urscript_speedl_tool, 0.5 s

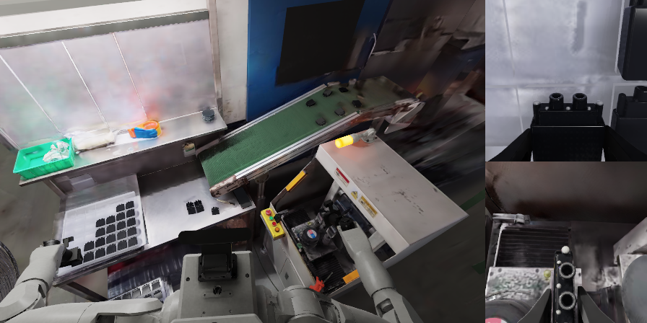R 471 1200 647, -20 69 70, 92 -11 37, 19. L -891 1301 417, 0 100 5, 94 -2 35, 50. Camera 1324, 0 76 66, 100 0 0

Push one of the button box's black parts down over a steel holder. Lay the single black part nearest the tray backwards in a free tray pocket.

speedl(in_tool([0.005, -0.001, -0.022, 0.00, 0.00, 0.00]), a=5) # right
rq_move(148) # right
speedl(in_tool([0.002, 0.000, -0.020, -0.01, 0.00, -0.01]), a=5) # left
rq_move(98) # left
